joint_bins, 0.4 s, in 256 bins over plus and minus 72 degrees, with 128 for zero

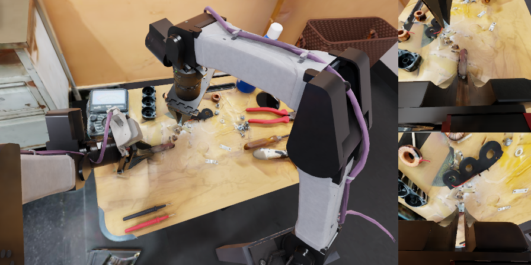R joints 25 124 104 -68 11 66, 371 -59 56, 10 -16 -98, -67 -74 5, 9. L joints -7 111 42 20 69 47, 322 39 18, 11 -96 -27, -99 -12 0, 19. Camera 92 72 554, 40 -28 -87, -30 -94 16

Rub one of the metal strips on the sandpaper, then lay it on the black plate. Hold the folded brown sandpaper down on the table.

121 144 150 123 114 51 0 128 128 128 128 128 128 22
